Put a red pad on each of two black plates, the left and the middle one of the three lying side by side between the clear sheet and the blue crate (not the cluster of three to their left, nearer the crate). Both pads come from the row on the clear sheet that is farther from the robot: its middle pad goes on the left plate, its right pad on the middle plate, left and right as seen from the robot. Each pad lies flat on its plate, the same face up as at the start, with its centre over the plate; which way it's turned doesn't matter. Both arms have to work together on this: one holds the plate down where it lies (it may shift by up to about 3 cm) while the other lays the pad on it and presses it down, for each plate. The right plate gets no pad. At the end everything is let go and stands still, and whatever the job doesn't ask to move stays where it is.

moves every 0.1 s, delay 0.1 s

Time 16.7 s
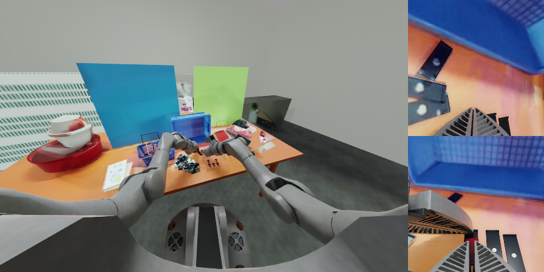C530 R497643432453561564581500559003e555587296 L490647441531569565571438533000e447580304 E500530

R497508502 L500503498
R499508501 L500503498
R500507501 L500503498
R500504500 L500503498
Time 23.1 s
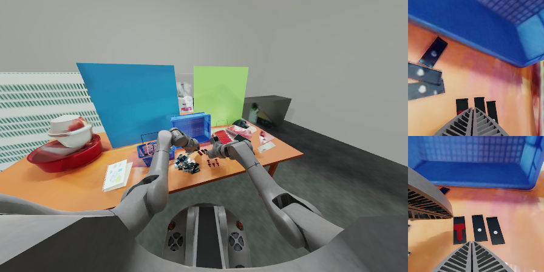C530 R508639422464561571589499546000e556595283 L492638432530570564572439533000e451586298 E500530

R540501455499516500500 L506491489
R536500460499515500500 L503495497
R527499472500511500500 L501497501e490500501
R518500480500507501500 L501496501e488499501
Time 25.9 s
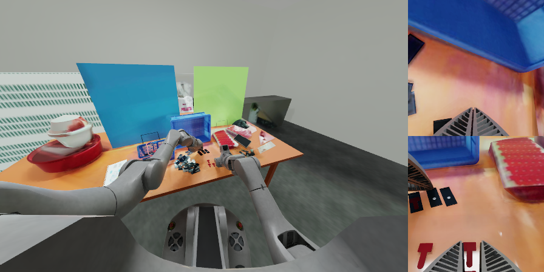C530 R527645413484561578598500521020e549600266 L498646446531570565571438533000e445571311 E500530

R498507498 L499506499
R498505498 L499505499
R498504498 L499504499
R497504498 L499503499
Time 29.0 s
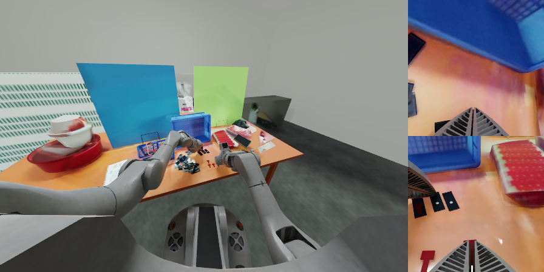C530 R526642413483562577598500521003e548599268 L498647446531569565571438532000e445571312 E500530

R500496502 L499503498
R500498501 L499503498
L499503498
L499503498
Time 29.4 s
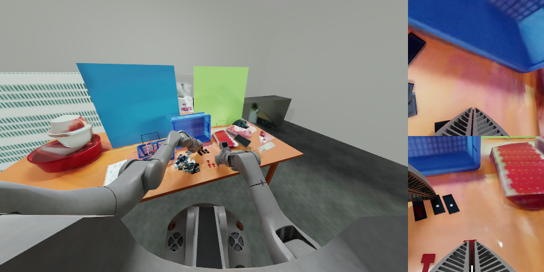C530 R526640413483561578598500521003e549599269 L498647446531569565571438532000e445571312 E500530

L499503498
L499503498
L499503498
R494500506500497500500 L499503498
R488500512500494500500 L499503498
R477499525500488499500 L499503498
R468498535501483499500 L499503498
R467496542501482499500 L499503498
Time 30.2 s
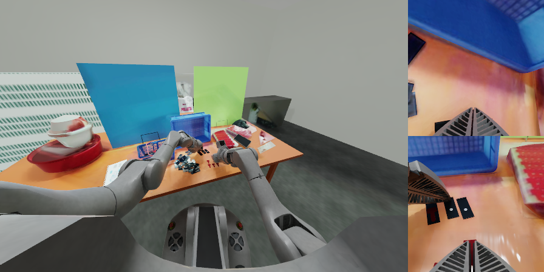C530 R517642419474562574594501533003e552597277 L498647446531569565571438532000e445571312 E500530

R469497544501482499500 L499503498
R478497538502488499500 L499503498
R488498532502495499500 L499503498
R490504520 L499503498
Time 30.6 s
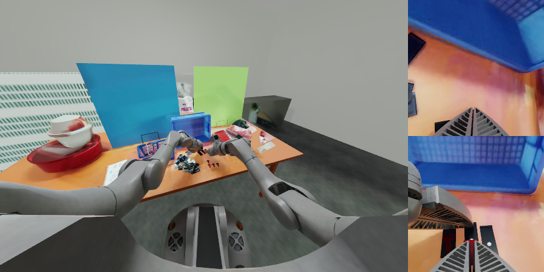C530 R506642433460562568586500551003e556589294 L498647446531569565571438532000e445571312 E500530

R490506514 L499503498
R494508507 L499503498
R497508504 L499503498
R499508502 L499503498
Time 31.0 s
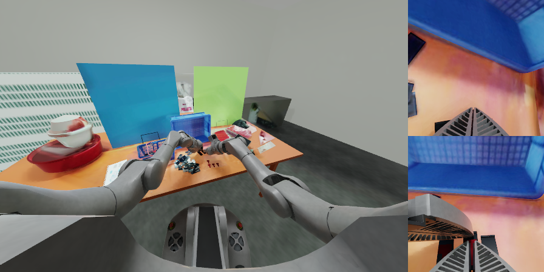C530 R503645438459561567585500552003e553585298 L498647446531569565571438532000e445571312 E500530

R500507501 L499503498
R500504501 L499503498
R500502500 L499503498
L499503498
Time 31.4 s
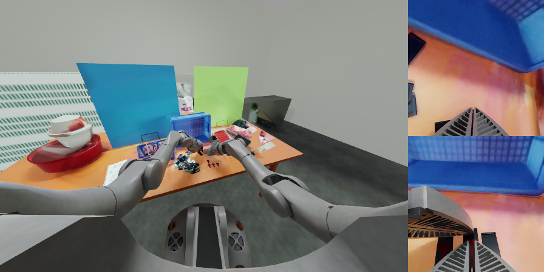C530 R503647438459561567585501552003e553584298 L498647446531569565571438532000e445571312 E500530

L499503498
R501502500 L499503498
R501502500 L499503498
L499503498
L499503498
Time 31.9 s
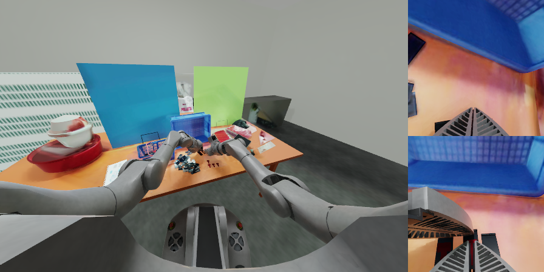C530 R503646438459561568585500552003e553585298 L498647446531569565571438532000e445571312 E500530

L499503498
L499503498
L499503498
L499503498
L499503498
R500501500500500500511 L499503498
R500500500500500500511 L499503498
R500498500500500500507 L499503498
R500497500 L499503498
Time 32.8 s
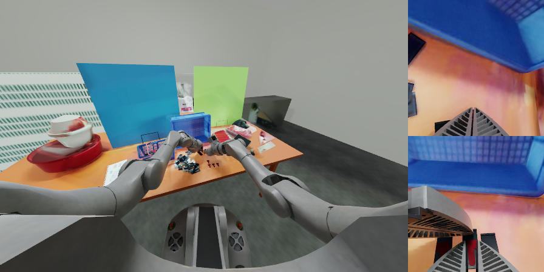C530 R503646438459561568585499552012e553585298 L498647446531569565571438532000e445571312 E500530

R500496499 L499503498
R500495499 L499503498
R500497500 L499503498
L499503498
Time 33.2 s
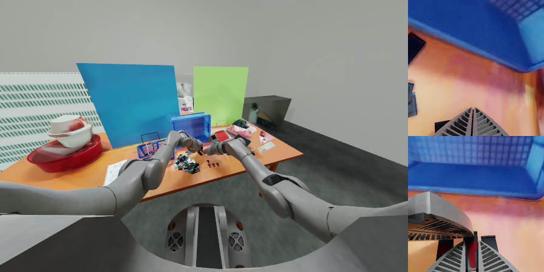C530 R503645438459561568585499552012e553585298 L498647446531569565571438532000e445571312 E500530

L499503498
L499503498
L499503498
L499503498
L499503498
L499503498
L499503498
L499503498
L499503498
L499503498
L499503498
R500500500499500500487 L499503498
R500501500499500500487 L499503498
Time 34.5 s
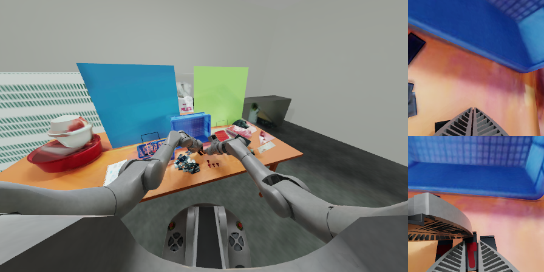C530 R503645438459561568585499552007e553585298 L498647446531569565571438532000e445571312 E500530

R499503500 L499503498
R499505500 L499503498
R500506501 L499503498
R500506501 L499503498
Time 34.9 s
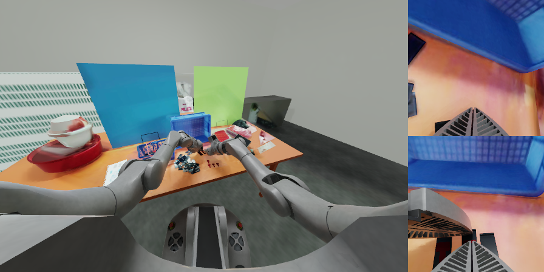C530 R503646438459562567585500552000e553584299 L498647446531569565571438532000e445571312 E500530

R500504500 L499503498
R500504498 L499503498
R500504498 L499503498
R500504498 L499503498
R500504498 L499503498
R500504498 L499503498
R500504498 L499503498
R500504498 L499503498
R500503498 L499503498
R500503498 L499503498
R500503498 L499503498
R500503498 L499503498
R500503498 L499503498
R501500499 L499503498
R502497500 L499503498
R502493500 L501500499
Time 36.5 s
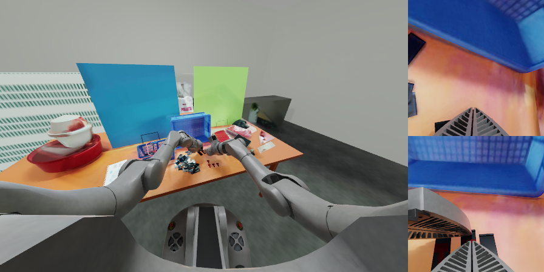C530 R503646439459561568585500552000e553584299 L498647446531569565571438532000e445571312 E500530

R502488501 L502497500
R506483492 L500487498
R510480483 L498478496
R519484469 L494470484
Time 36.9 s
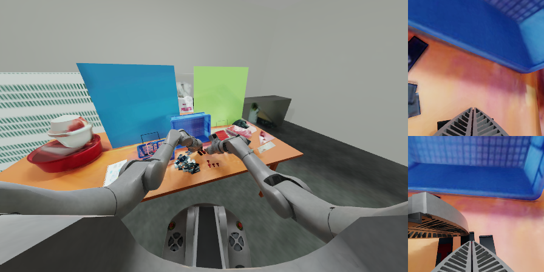C530 R505642436459562567585500552000e555586297 L497645445529571565572439533000e445573310 E500530

R525486460 L489469471
R523491466 L491477471
R516495475 L496484478
R508495488 L500490489
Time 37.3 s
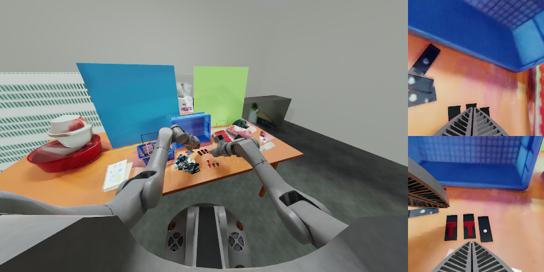C530 R512637423459562567585500552000e562593287 L492635436529571565572439534000e445582302 E500530

R503497496 L502495497
R501497501 L503496500
R502497502 L503496500
R502497502 L503496501
R501497501 L503496501
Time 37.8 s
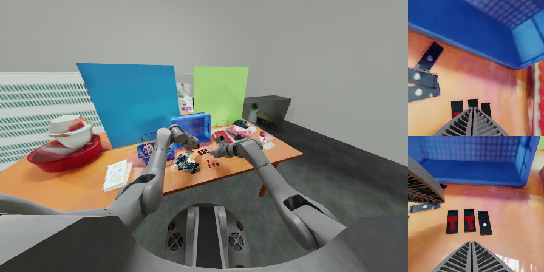C530 R514637421459562567585500552000e564595285 L492634434530570564572439533000e446584300 E500530

R500497501 L502496501
L501497501
L501497501
hold
